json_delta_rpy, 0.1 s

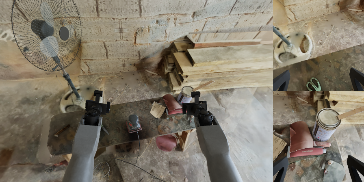R 607 -284 254, 79 -8 -60, 2 -99 16, 89. L 604 288 268, 80 8 -59, -3 -98 -17, 89. Base. Camera 161 61 978, 60 0 -80, 0 -100 0

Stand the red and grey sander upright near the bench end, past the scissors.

{"base": {"forward": 4.7, "left": 1.0, "turn_left": -0.3}}
